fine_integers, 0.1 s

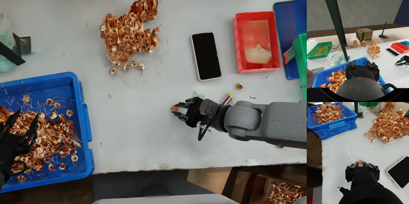R 321 -71 14, 22 53 -82, 92 -39 0, 22. L 296 333 245, 78 -21 -58, -27 -96 0, 50. Camera 161 8 1245, 15 -1 -99, -5 -100 0
32107,-7064,1406,-22627,-15023,-7109,2198,29614,33333,24453,26682,-3633,13714,4974

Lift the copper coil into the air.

31992,-6996,1744,-22434,-14701,-6846,12,29621,32983,24474,26533,-3697,13796,4881
